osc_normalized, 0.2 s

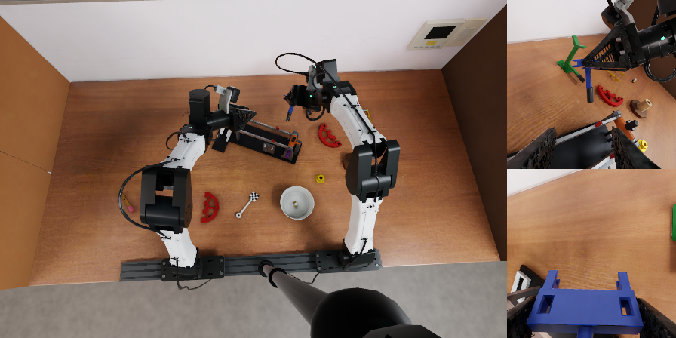R 548 -122 131, 45 41 -80, -1 -89 -46, 68. L 478 45 184, 40 -86 -32, -68 -51 53, 39. Camera 29 56 949, 31 -2 -95, -5 -100 0

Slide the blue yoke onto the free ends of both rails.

[-0.022, 0.194, 0.066, 0.099, -0.002, 0.032, 0.37, 0.008, -0.001, 0.000, 0.000, 0.000, 0.000, 0.09]
